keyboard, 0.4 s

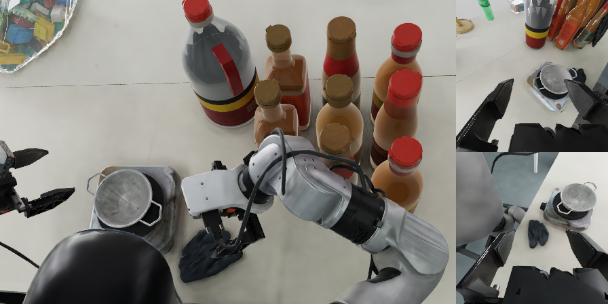R -165 699 196, -71 67 -24, -32 0 95, 81. L -395 672 283, 66 56 50, 64 -7 -76, 81. Camera 840, -18 90 39, 98 19 0

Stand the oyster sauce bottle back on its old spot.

R> d58 r72 w6 e17 j5
